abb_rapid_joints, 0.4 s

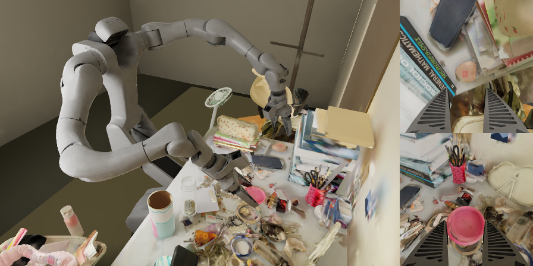R joints -57 -52 -28 -112 79 -63 -23, 614 -156 116, 59 31 -75, 44 -90 -2, 82. L joints -18 29 134 -61 -10 -2 -57, 681 325 117, 23 22 -95, -84 53 -8, 79. Camera 649 -800 815, -29 77 -57, 94 35 0
T_ROB_R: MoveAbsJ [-57.5,-51.7,-27.6,-112.1,78.5,-62.6,-22.7], vmax, fine, tool0;
T_ROB_R: g_MoveTo 81.7;
T_ROB_L: MoveAbsJ [-18.4,29.2,134.3,-61.0,-10.0,-1.8,-57.1], vmax, fine, tool0;
T_ROB_L: g_MoveTo 78.7;

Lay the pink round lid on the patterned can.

T_ROB_R: MoveAbsJ [-63.1,-52.5,-22.2,-112.8,76.3,-60.2,-17.0], vmax, fine, tool0;
T_ROB_R: g_MoveTo 71.5;
T_ROB_L: g_MoveTo 79.0;
